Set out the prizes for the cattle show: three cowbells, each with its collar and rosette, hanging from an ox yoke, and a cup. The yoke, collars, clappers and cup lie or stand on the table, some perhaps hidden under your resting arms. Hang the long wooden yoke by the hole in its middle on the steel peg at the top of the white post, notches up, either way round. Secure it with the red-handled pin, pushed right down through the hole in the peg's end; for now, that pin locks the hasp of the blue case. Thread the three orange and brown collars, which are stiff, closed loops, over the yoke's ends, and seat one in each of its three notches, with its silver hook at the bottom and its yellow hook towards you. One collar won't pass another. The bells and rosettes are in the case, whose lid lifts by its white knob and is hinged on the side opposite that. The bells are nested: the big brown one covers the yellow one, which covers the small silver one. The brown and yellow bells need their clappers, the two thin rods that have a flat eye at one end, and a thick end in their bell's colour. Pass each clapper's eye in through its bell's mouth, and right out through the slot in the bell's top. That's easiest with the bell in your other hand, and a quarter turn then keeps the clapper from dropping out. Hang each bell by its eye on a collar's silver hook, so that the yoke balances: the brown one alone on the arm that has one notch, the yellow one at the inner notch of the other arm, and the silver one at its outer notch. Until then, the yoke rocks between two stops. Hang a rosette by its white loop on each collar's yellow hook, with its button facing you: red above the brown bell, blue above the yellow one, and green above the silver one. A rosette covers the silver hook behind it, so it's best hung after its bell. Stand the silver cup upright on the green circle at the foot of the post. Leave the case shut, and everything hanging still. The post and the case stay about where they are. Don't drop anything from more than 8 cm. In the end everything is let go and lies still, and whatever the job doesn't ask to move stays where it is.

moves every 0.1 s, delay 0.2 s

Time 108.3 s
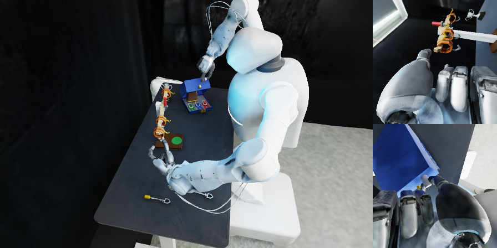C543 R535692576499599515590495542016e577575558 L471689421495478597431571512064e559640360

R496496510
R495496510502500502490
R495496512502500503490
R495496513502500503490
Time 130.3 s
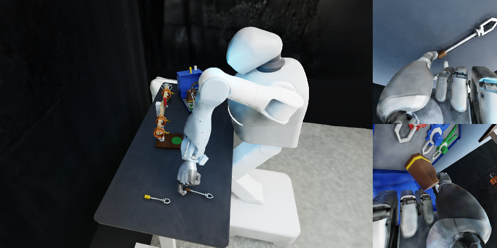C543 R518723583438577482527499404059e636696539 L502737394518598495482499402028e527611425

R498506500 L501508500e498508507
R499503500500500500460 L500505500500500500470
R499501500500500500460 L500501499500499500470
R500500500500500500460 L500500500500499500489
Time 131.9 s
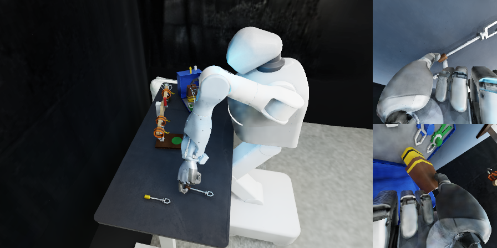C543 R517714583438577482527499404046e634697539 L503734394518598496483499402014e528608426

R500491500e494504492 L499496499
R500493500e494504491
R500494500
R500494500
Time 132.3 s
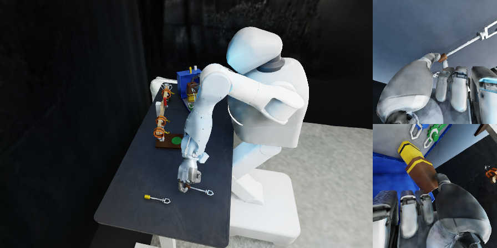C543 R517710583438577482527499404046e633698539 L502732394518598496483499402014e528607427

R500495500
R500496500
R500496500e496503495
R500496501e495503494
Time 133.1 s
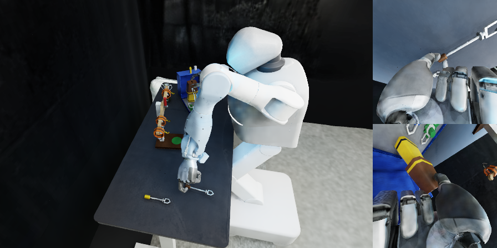C543 R517706583438577482527499404046e631699537 L502732394518598495482499402014e528607427

R500496500
R500496500
R500496501
R500496501
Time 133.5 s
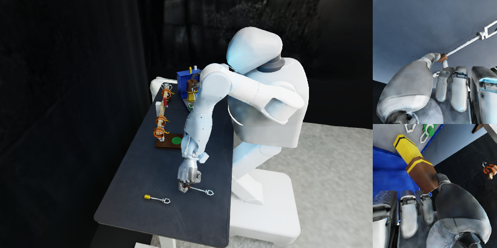C543 R517705583438577482527499404046e630699537 L502732394518598496482499402014e528607427

R500498500e496502494
Re496502494
hold
hold
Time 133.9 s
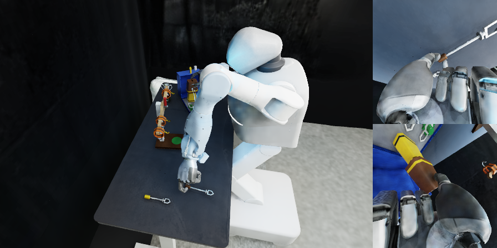C543 R517704583438577482527499404046e630699536 L502732394518598496482499402014e528607427

hold
L502502512504496500490e501498497
L504503544516487498490e502492489
L502496582531478495490e505484480
L496480611541476493490e508480474
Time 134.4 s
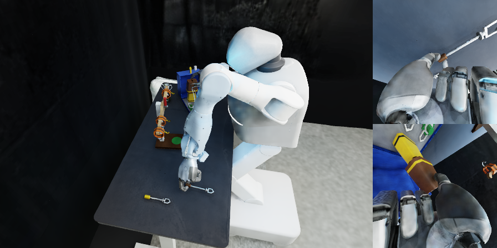C543 R517704583438577482527499404046e629699536 L504733403519598508492510401014e529604424

L488459621544479493490e510481472
L485447604539485495490e510484476
L488458565526491497490e507490484
L495483523510497499490e503497494
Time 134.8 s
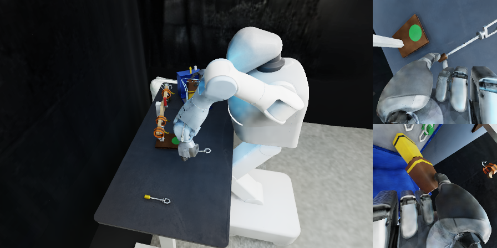C543 R517704583438577482527499404046e629699536 L501718452517571569524565428014e532598415

L499497503
hold
hold
hold
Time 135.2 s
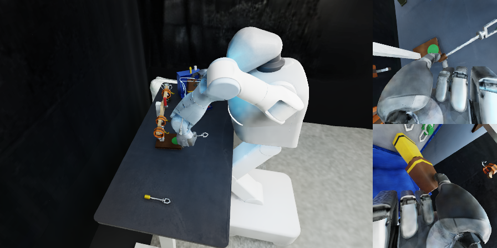C543 R517704583438577482527499404046e629699536 L499713457516564575527571434014e532597412

L503502502501499499490e499502499
L511508509503498496490e496509496
L521515520506496492490e492518492
L531519528509493487490e490527488
L539520533512491484490e489534484
L544519537513488481490e491541481
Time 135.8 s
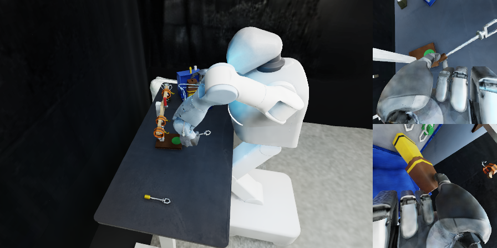C543 R517704583438577482527499404046e629699536 L508718465518555581539572443014e530604409

L547516539513486478490e493547479
L547511538513484476490e498551476
L543505535513482475490e504554474
L536501530512480474490e510554472
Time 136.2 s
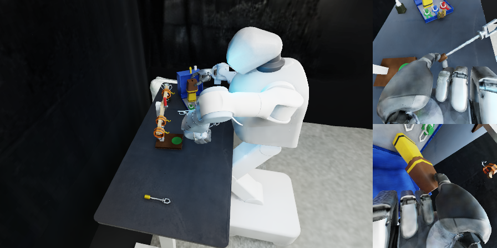C543 R517704583438577482527499404046e629699536 L527724482513532594571563468013e528623400

L529498524511479472490e517553472
L522497516510479472490e523550471
L515497508508479473490e528545471
L509499500506479474490e532539472
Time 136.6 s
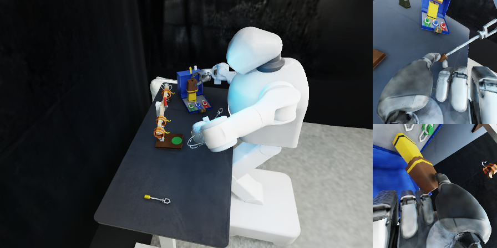C543 R517704583438577482527499404046e629699536 L540723493492514599595531503013e534645388

L505502492504480475490e534532473
L502504487503481477490e535526475
L500506483502483480490e534519478
L499507481501486483490e531513481
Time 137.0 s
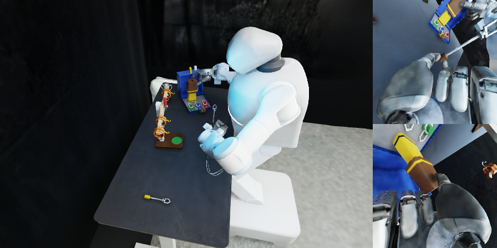C543 R517704583438577482527499404046e629699536 L542723491467515593594494534013e547659377

L499508480501488485490e527509484
L500507483500490488490e522505487
L501505487500493492490e516503491
L501503492500497495490e509501495
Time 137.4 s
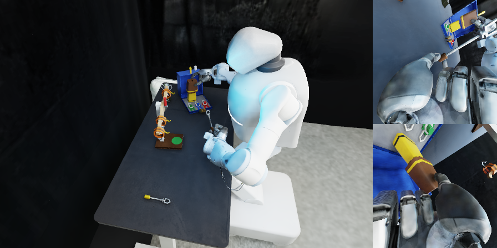C543 R517704583438577482527499404046e629699536 L541726483454522586582474550013e558664370

L501501497e503500498
hold
hold
hold
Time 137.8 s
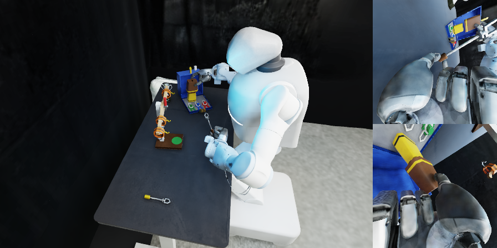C543 R517704583438577482527499404046e629699537 L541727481453524585580470552013e561665368

hold
R488495486499494502490e495501506
R464482448495476506490e485501522
R452468405492457509490e474499540
R465462385491447509490e468494549
R490467388491446506490e467489550
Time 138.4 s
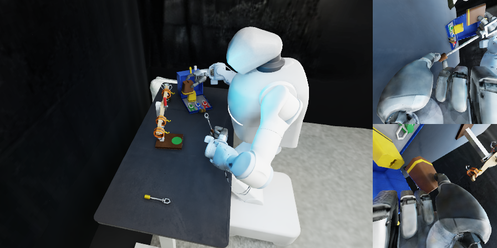C543 R504696560444569455560496420046e623699545 L541727481453524585580470552013e561665368

R510477414493456502490e473486542
R513488451496473499490e482489527
R506497484499490499490e493495510
R501500498
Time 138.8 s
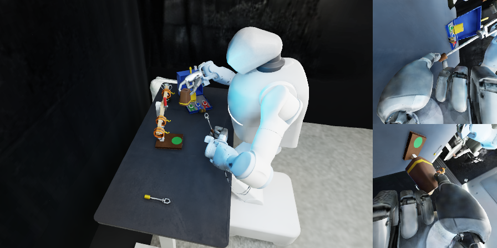C543 R503686523481560422596493472046e613695561 L541727481453524585580470552013e561665368

hold
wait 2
R501498493499497500490e497499502
R503494476497488501490e487496508
R508491460495477501490e475492514
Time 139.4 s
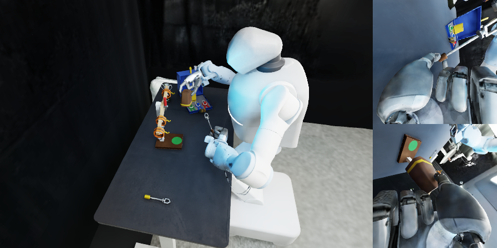C543 R504685521484559421597493476046e609694564 L541727481453524585580470552013e561665368

R515490453494471499490e466487519
R521490457494468497490e463481523
R524492468494469495490e464476523
R524494482495473493490e469474522
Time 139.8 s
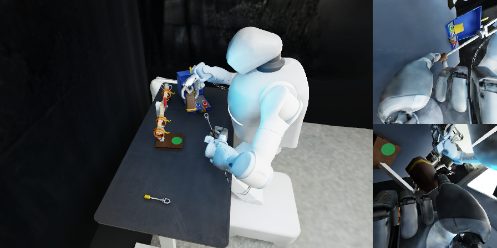C543 R510681502520552417598491518046e598689571 L541727481453524585580470552013e561665368

R519496495496479492490e476474519
R512496502497486493490e483479514
R507498503499492496490e491487509
R502499502e497495503
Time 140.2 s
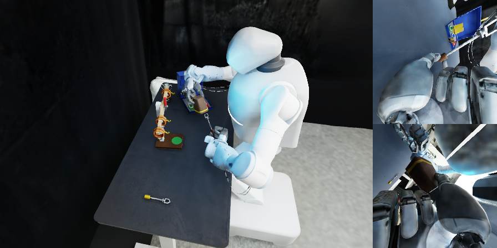C543 R518679497551542425585484550046e588680578 L541727481453524585580470552013e561665368

hold
hold
hold
hold
